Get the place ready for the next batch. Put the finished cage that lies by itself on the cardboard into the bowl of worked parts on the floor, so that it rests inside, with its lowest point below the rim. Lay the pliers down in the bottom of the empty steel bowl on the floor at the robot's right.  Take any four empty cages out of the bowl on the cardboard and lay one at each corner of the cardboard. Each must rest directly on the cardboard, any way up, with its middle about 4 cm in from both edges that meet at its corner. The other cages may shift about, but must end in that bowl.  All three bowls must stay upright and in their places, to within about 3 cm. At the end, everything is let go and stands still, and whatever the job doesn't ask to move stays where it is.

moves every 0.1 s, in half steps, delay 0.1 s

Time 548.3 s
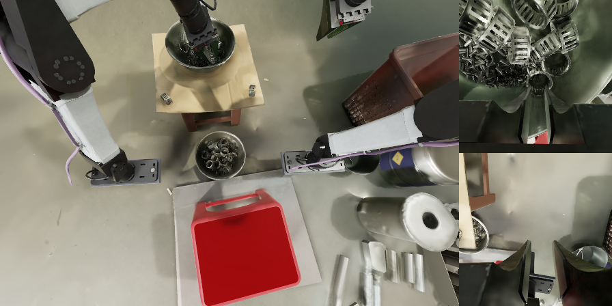C575 R563586355488589543596500527027 L489609354527594520592468524018

L487536500490496512500
L487536500490496512500
L487536500492496511500
L486534499492496511500
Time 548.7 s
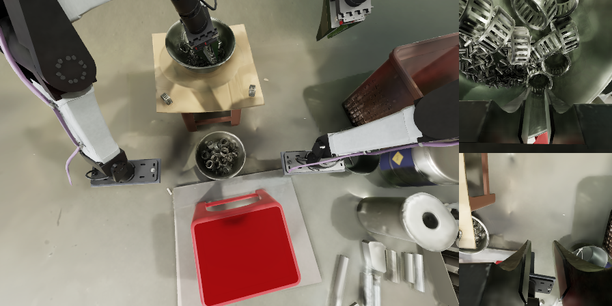C575 R563586355488589543596500527027 L489609354527594519592469524018

L486534499492496511500
L487534500492496511500
L487534500492496511500
L486534499492496511500
L486534499492496511500
L486510499499496507500
L487484500504496503500
L486462499509496500500
L485440497514496497500
L484422495520496494500
L483406493522496490500
L483420493519496492500
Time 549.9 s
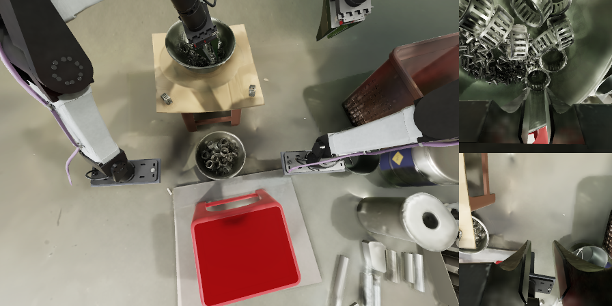C575 R563586355488589543596500527027 L489603354529593524591466523018

L484446495513496495500
L485472497507496501500
L485480497505496502500
L485480497505496502500
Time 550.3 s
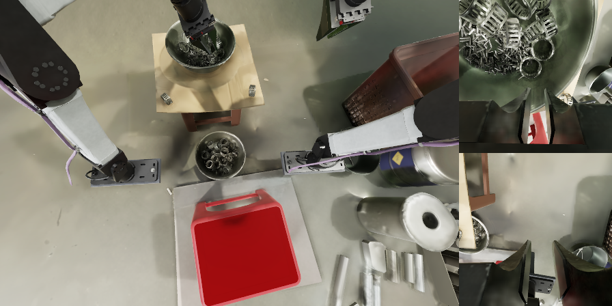C575 R563586355488589543596500527027 L488599354531591527590463522018

L485480497
L486482496
L489482497
L492490498
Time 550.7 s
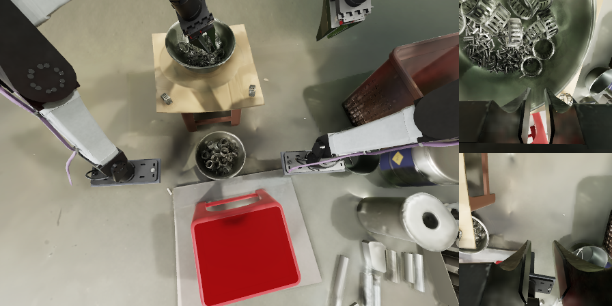C575 R563586355488589543596500527027 L487597354531590530590462522018

L495498498
L496506497
L498506496
L498506496
L498504496
L499504498
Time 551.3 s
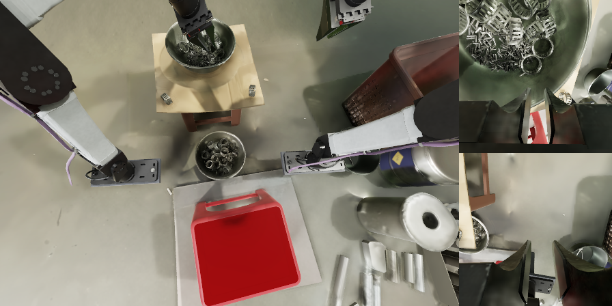C575 R563586355488589543596500527027 L487596354530590530590462522018

L499504498
hold
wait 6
L498526505485496492506
L496548509472488486506
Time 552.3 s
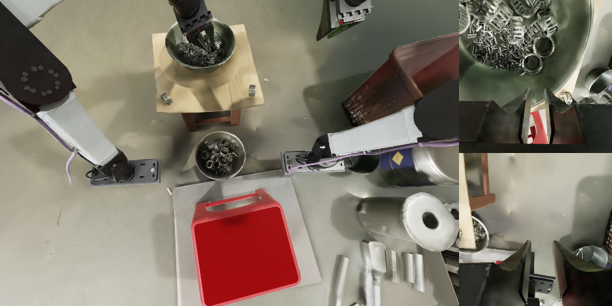C575 R563586355488589543596500527027 L487596354530591530590463522020

L497558511471490488500
L501566506472492494500
L512554501480498497500
L513544500485500497500
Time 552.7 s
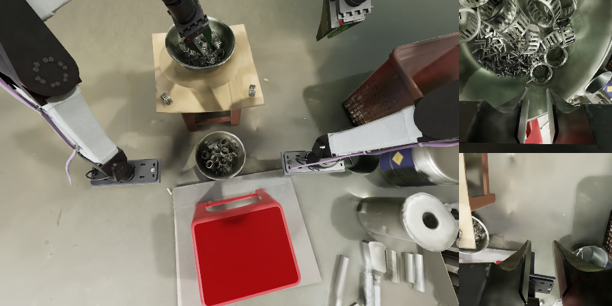C575 R563586355488589543596500527027 L485603355531593521588464531023

L512540501487500498500
L512544501487500500500
L510546502487500500500
L510546502487502500500
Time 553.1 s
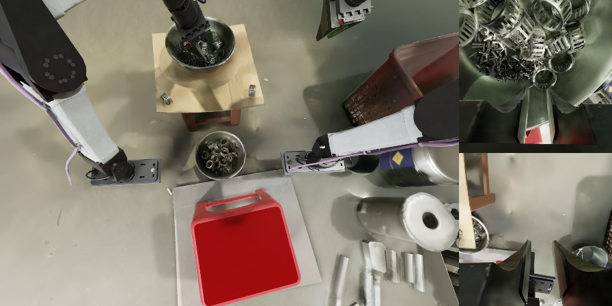C575 R563586355488589543596500527027 L485607355529594518588466533023

L509542500488502499500
L509538500488502499500
L509530500490502498500
L509524500492500498500
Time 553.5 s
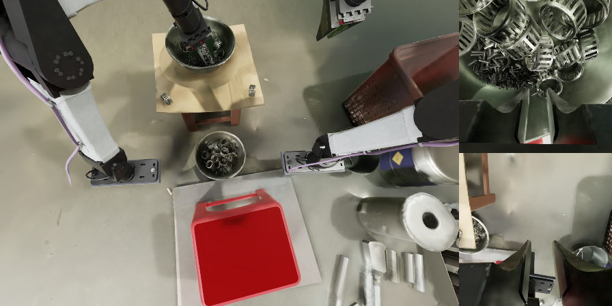C575 R563586355488589543596500527027 L485611355528595514589469534023

L509520500494500497500
L509516500494500497500
L509516500494500497500
L509516500494502497500
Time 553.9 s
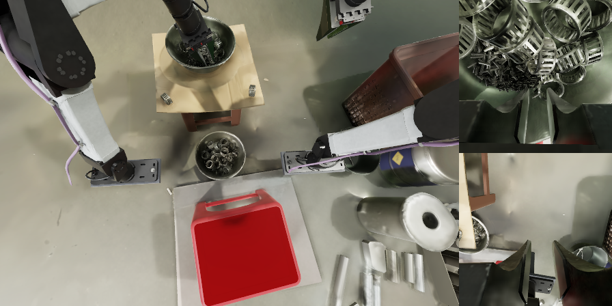C575 R563586355488589543596500527027 L485612355528595514589469534023

L507514501
L505508502
L505500504
L503496505
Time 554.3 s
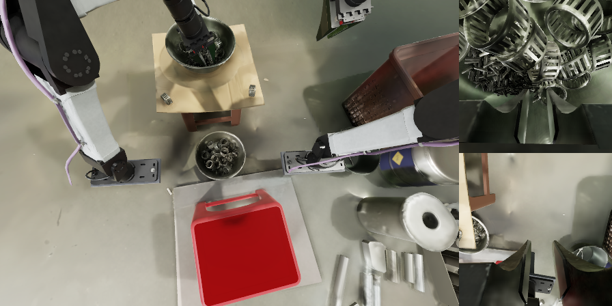C575 R563586355488589543596500527027 L486614354528595510589470535023

L501496506
L501496506
L501496506
L501496506
L501496506
L501496506
L501496506
L500496504
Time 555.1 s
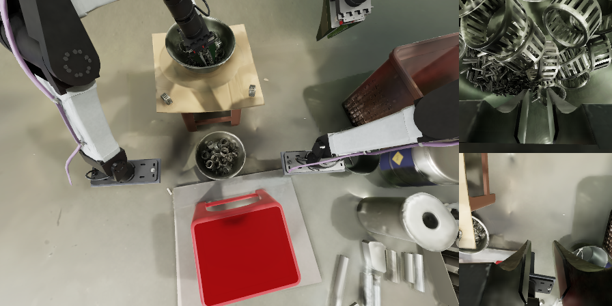C575 R563586355488589543596500527027 L486614354529595510589469535023

hold
hold
hold
L499500503503500501477
L498500501503500501477
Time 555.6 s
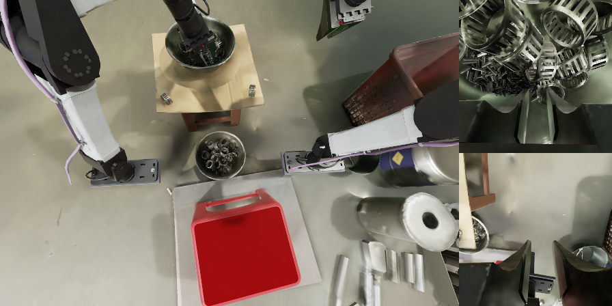C575 R563586355488589543596500527027 L486614355529595511589469535011

L498500501501500502490
L497500499501500502495
L497500499501500502495
L497500499501500502495
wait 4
L499486498504500498495
L499472498507500496495
R463494504499498498500 L498442496514500492495
R430490508498496496500 L498412496521500489495
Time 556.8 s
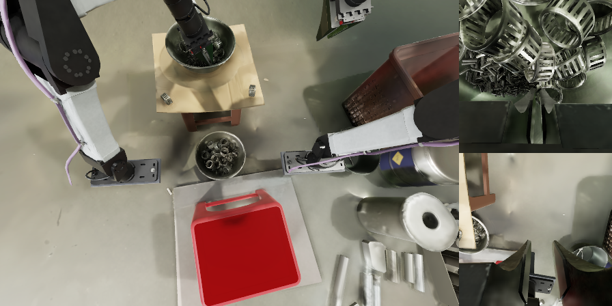C575 R563586355488590543596500527027 L486613355529595511588468534006

R384484512498494492500 L482398505527502488495
R362482510499494489500 L465400514529504491495
R361490506498498488500 L431422537529510498495
R367500505499502485500 L406442553528514506495
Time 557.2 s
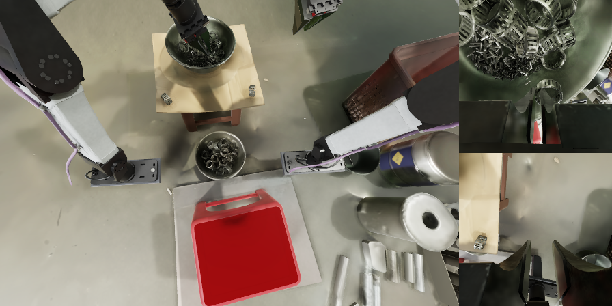C575 R540583358485589543593498536027 L483601357534591522587460530006

R374512506500504484494 L387444565531520511495
R374520506500504484494 L382442563531524515495
R376532505503504485500 L381442561530526518495
R377538507505504484500 L382452558527528522495
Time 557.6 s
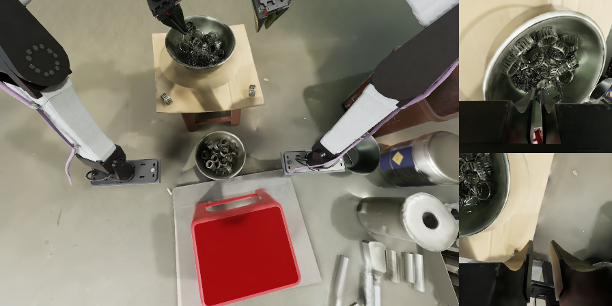C575 R515586361488590543592494539022 L464593371531588536590460519006

R381548507508502485500 L381474557523528526495
R385550509510500485500 L381498557519528531495
R409544508509500486500 L400534546517530536495
R428534509510502488500 L416554538518530538495
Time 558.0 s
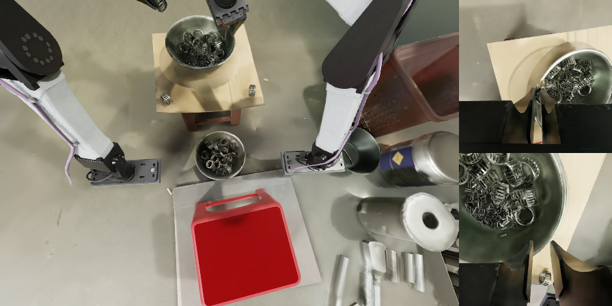C575 R494595362491589545590488542022 L445590382525586545595469506006

R463518504509502491500 L456582523514528535495
R492506498504504491500 L483600518510524531495
R506500494504502491500 L501586515507516521495
R506498494502502492500 L512562518505512513495
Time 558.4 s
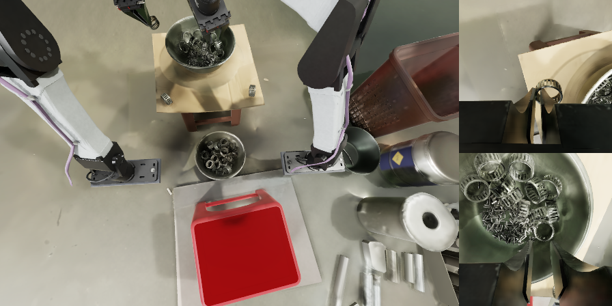C575 R489597363492588547591487540022 L438605381516589542599484497006

R506500494502500492500 L518534520506508508495
R505502493502500492500 L513526516505506504495
R505502493501500493500 L508522507502504504495
R502502492 L506518503
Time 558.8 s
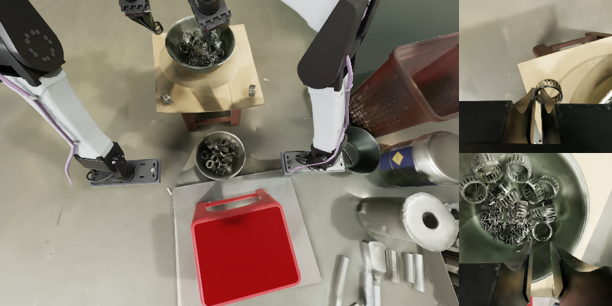C575 R489597363494587548590485540022 L439607384516588544599485494006

R503502496 L505518502
L505518502
R500504500 L507516501
R500504500 L505512502
